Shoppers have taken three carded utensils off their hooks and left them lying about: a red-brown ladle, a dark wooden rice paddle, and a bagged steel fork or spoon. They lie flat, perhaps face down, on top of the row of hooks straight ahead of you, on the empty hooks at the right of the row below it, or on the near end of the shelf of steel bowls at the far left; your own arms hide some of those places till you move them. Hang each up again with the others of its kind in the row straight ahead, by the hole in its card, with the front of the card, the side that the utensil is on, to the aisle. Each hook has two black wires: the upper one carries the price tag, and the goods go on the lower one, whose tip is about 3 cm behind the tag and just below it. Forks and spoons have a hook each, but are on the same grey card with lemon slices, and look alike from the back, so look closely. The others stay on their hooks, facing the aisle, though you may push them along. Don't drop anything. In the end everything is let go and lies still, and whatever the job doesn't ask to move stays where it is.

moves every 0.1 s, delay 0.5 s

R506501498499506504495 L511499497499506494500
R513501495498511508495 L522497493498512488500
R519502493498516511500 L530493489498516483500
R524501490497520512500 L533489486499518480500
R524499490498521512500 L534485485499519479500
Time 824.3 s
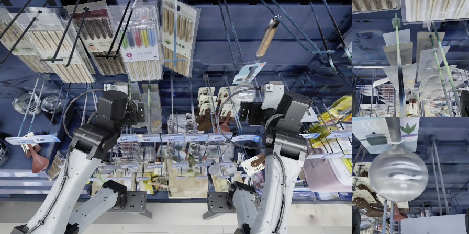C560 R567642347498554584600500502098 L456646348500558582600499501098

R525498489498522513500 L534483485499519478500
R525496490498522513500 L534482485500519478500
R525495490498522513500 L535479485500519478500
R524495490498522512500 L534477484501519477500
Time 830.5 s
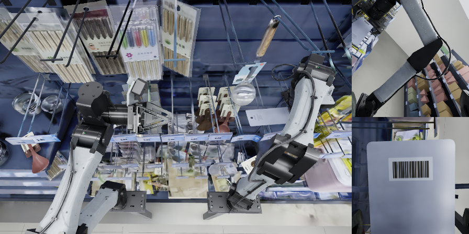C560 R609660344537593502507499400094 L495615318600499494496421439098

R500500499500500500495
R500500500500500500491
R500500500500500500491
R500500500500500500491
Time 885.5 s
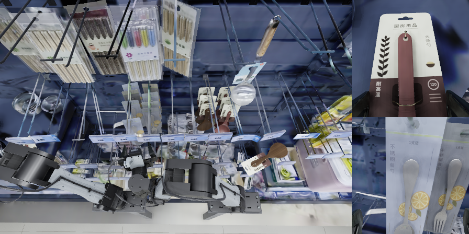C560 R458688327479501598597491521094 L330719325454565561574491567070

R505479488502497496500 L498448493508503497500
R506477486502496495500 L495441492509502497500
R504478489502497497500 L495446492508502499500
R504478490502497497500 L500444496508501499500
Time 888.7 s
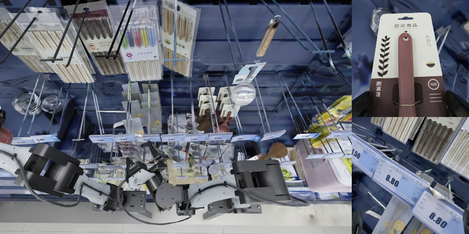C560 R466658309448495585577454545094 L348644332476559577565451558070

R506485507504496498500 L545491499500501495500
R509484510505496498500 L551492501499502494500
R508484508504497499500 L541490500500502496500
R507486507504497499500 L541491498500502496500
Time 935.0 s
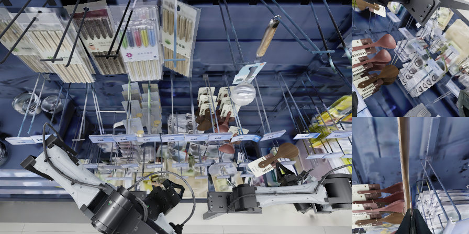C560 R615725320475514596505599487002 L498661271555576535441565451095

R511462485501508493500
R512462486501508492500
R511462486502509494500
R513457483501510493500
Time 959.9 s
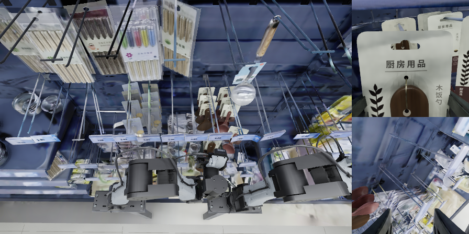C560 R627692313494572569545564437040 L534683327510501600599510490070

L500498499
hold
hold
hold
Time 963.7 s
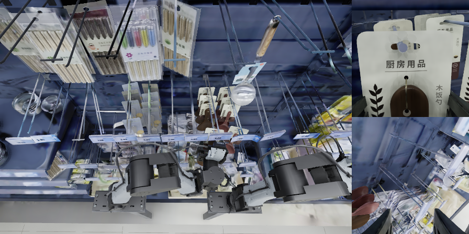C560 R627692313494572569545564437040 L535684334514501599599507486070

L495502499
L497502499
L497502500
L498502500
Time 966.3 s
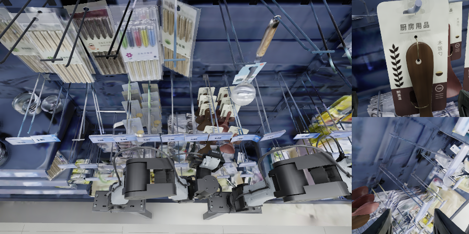C560 R627692313494572569545564437040 L530688327517504598597515482095

L496484476499506492500
L497485481499505492500
L498485483498505492500
L499486485498504493500
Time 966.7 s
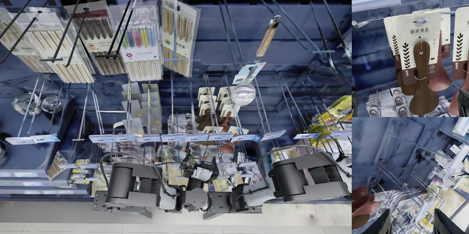C560 R627692313494572569545564437040 L524684315527502596596511473095

L500486487498504493500
L500489488499503494500
L500491488499504495500
L500490488499504495500
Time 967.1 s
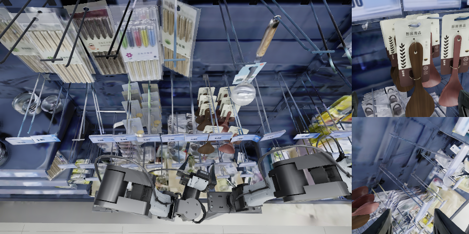C560 R627692313494572569545564437040 L522682308533501594594508467095

L501490489499504495500
L501490492499503495500
L502489495498502495500
L503490496498501495500
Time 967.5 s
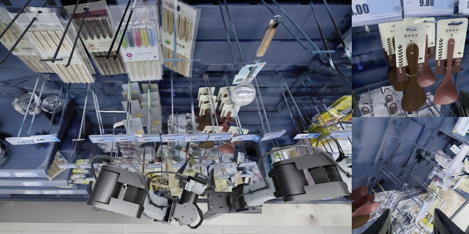C560 R627692313494572569545564437040 L521680304536501593593505464095

L503490496499501495500
L504492496499502496500
L505493495499502496500
L504495496499502497500
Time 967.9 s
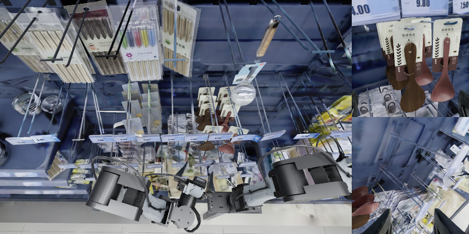C560 R627692313494572569545564437040 L520680302538500593592505462095

L504495497
L504495498
L503496499
L502497499
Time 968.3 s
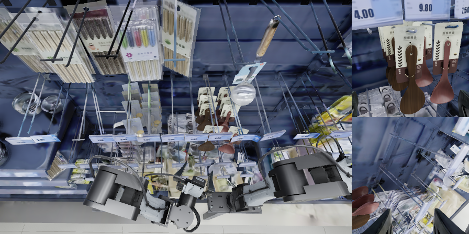C560 R627692313494572569545564437040 L520679302537500593593503463095

L501499499
hold
hold
hold
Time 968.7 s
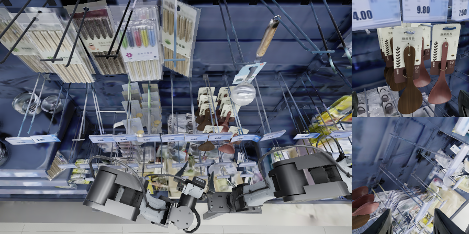C560 R627692313494572569545564437040 L521678301538500592592501462095

hold
hold
hold
hold
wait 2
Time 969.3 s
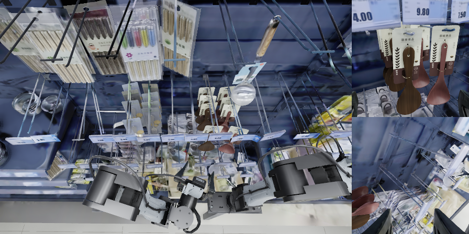C560 R627692313494572569545564437040 L521677301538500592592500462095

hold
hold
hold
hold
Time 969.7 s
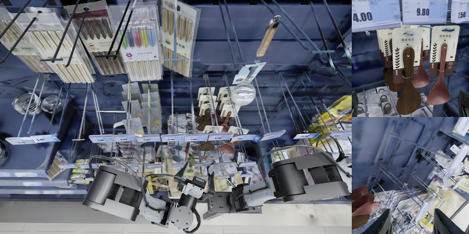C560 R627692313494572569545564437040 L521677301538500592592500462095

done
